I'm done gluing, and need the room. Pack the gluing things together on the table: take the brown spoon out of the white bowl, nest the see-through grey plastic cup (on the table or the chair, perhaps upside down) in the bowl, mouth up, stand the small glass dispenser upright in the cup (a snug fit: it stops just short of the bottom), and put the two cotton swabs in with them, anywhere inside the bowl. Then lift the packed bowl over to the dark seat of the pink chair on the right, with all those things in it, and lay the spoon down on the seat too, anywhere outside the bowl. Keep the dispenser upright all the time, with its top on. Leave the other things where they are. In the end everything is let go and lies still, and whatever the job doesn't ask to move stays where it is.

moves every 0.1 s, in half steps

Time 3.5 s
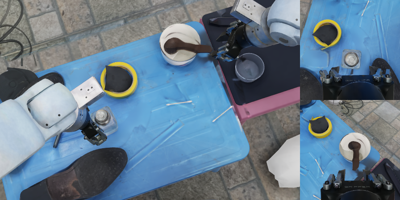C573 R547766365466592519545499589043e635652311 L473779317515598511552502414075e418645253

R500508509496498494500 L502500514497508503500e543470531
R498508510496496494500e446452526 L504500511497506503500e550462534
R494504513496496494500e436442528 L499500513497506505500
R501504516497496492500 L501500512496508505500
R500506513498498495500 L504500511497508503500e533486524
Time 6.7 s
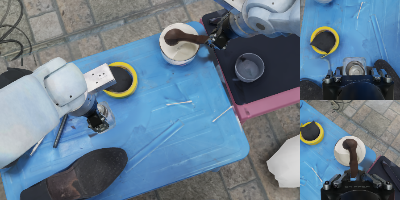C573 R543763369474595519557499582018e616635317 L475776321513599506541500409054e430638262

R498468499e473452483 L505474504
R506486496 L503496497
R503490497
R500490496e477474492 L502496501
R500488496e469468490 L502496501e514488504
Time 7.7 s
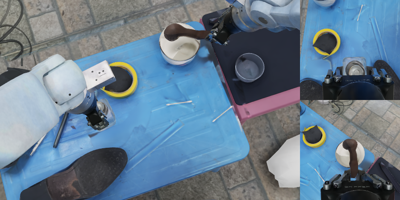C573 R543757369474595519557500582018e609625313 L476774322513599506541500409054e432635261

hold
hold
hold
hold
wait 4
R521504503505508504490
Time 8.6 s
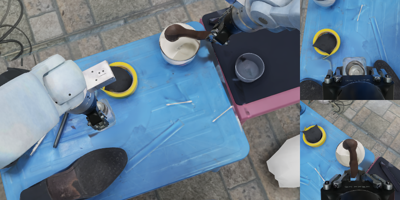C573 R543757369473594520558499581018e609625313 L476774322514599506541500409054e432635261

R540508505510518507490
R562516500514526509490
R567516498515528509490
R545514494508518506490
R542512495508518506490
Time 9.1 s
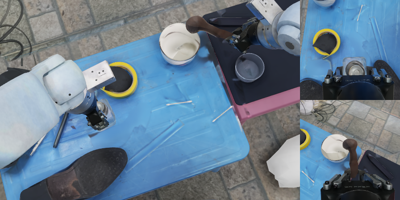C573 R555761368473590534572496569018e621628308 L476774322514599506541500409054e432635261

R558510507515526509490
R546516495508518506490e549526479
R544514496508518506490e546528477
R558510507515526509490
R544514496510518507490
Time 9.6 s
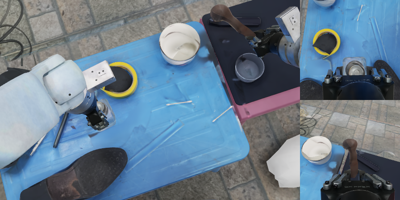C573 R569764369475582551585494552018e633634301 L476774322514599506541500409054e432635261

R544514496510518507490
R559512505515526509490
R546516495508518506490
R539522496509516504490
R552528506515522507490
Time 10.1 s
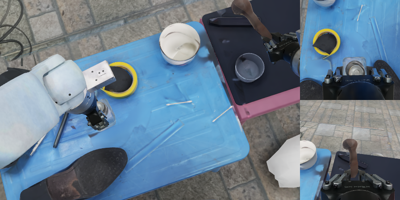C573 R580767370480574564594495535018e639640299 L476774322514599506541500409054e432635261

R549538494508520506490
R543544498506516505490
R544552505508516506490
R552564502509520504490
R534540503505512503490e528558493
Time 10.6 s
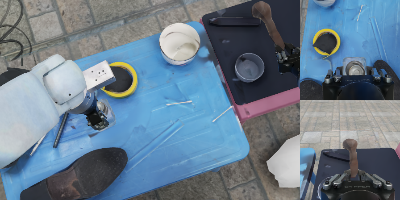C573 R590780369487568572598498520018e646656299 L476774322514599506541500409054e432635261

R528542502505512503490
R533548509509514504490
R544568500508518506490
R532540506505510503490
R530542503505510503490
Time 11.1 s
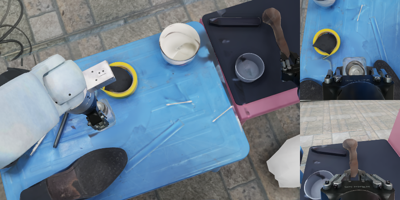C573 R596791369491563577599501510018e652674294 L476774322514599506541500409054e432635261

R532552508510512502490
R540566499505516503490
R529558504504510502490
R515552507
R507542503
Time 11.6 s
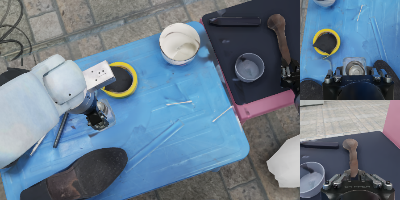C573 R600805369495560580600503504018e656692286 L476774322514599506541500409054e432635261

R507526503
R504510502501500498519
R504504500500500500519
R504502502500500500516
R504502502501500498505
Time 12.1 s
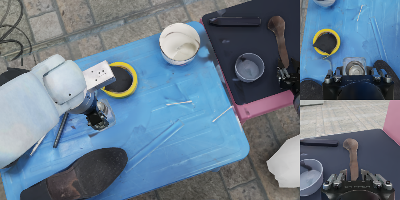C573 R601807369495559580600503504036e656695285 L476774322514599506541500409054e432635261

R504502502
R503502499
hold
R502482496
R502462492
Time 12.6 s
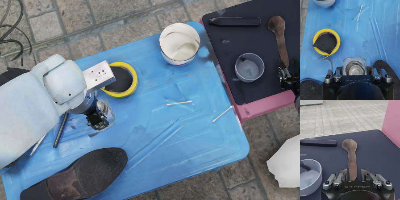C573 R602805369496559580600502503036e655692286 L476774322514599506541500409054e432635261

R498436490
R493424486
R491434487
R489452486
R496480489
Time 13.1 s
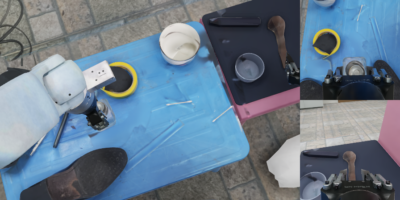C573 R602790367496559581600502503036e652673295 L476774322514599506541500409054e432635261

R496494494
R498502495
R497500497
hold
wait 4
R490504498488498501490
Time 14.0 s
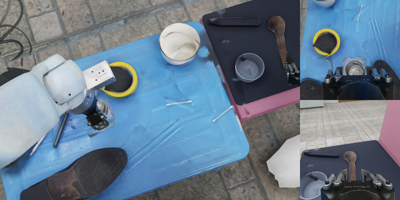C573 R601790366496559580600502503036e652672296 L476774322514599506541500409054e432635261

R482508496477496502490
R469502501470494504493
R465502499465492504500
R462500500465490504500
R468502503465492504500
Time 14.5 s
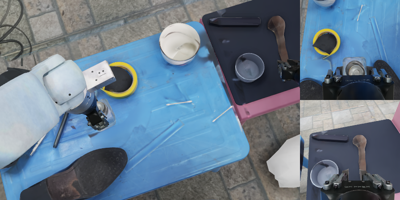C573 R594793363490583555599507508027e648660299 L476774322514599506541500409054e432635261

R469502505465494504500
R472500509470494504500
R482498511483496503500
R488502508484498501500
R487506500481498502500
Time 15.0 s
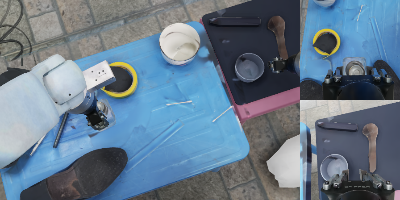C573 R588793362485593533599512511027e649664298 L476774322514599506541500409054e432635261

R487500509485498504500
R492502507486498502500
R497500507491500500500e510538492
R497502507493500501500
R495504502489498499500
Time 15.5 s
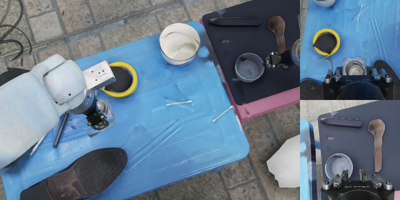C573 R586794362483596521598515511027e650671298 L476774322514599506541500409054e432635261

R495504502487498500500
R497502505492498498500
R504502506e481476522
R503500503e489484510
R505500503
